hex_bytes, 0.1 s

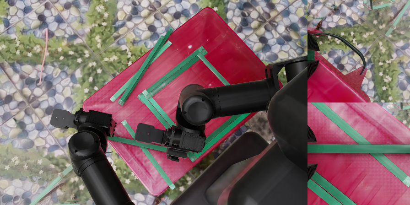R 62 1190 145, -9 100 1, 19 0 98, 33. L -155 1211 184, 0 100 -1, 21 1 98, 14. Camera 1230, 0 97 23, 100 0 0

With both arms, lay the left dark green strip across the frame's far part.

7FA7FC808800800800AA67F180A8017F57F27EDEC9
